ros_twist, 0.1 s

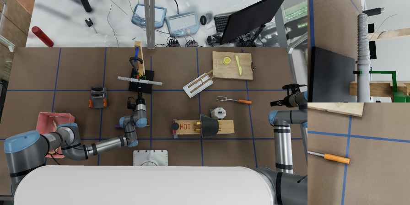R 414 -853 268, 10 -6 -99, 8 -99 7, 87. L 593 82 87, 95 8 -30, 31 -5 95, 45. Camera 146 -32 1460, 23 0 -97, -1 -100 0

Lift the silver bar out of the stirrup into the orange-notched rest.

right_twist: {linear: {x: 0.000, y: 0.000, z: 0.000}, angular: {x: 0.00, y: 0.00, z: 0.00}}
right_gripper: {position: 0.087}
left_twist: {linear: {x: 0.000, y: 0.000, z: 0.000}, angular: {x: 0.00, y: 0.00, z: 0.00}}
left_gripper: {position: 0.044}
